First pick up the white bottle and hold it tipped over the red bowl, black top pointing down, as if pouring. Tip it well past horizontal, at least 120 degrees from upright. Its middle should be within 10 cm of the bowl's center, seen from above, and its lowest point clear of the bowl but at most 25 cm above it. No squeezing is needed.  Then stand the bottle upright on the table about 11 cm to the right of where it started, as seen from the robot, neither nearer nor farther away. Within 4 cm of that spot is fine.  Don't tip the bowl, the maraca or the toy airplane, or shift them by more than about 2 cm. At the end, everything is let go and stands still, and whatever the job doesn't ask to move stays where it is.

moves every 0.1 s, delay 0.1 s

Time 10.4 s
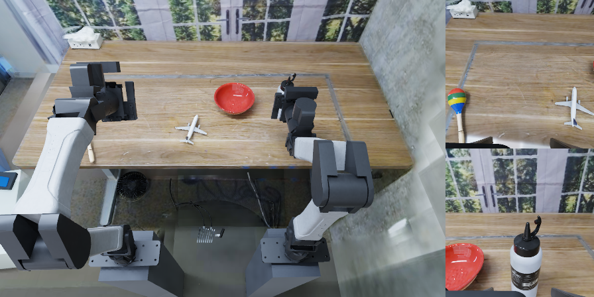C556 R556671416499517598600499501073 L426647380496564577600499505073

R504539494494501501500
R503538494494501501500
R503538494494501500500
R502538492494501500500
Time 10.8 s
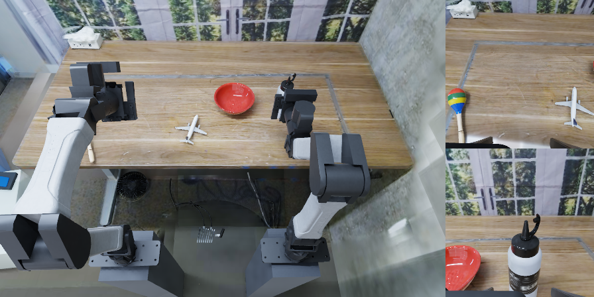C556 R556673418500514599600499501073 L426647380496564577600499505073

R502536490493501501500
R502534489491501501500
R501531489491501501500
R501530489492501501500
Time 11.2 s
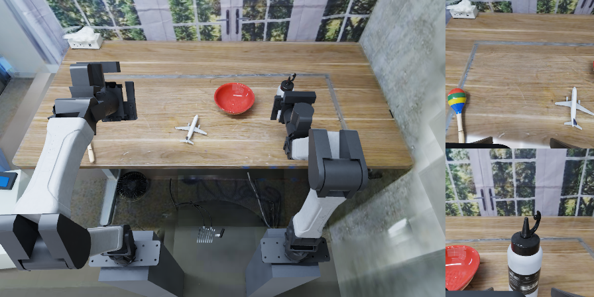C556 R556675419500513599600499501073 L426647380496564577600499505073

R502530489492501501500
R501526490493501501500
R501515494496501500500
R502506497
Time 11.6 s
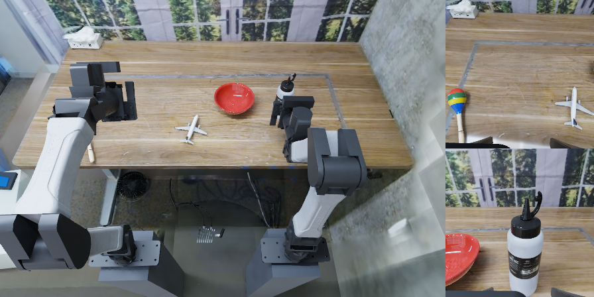C556 R556681416500519598600500500073 L426647380496564577600499505073

R502503499
R502502499
hold
hold
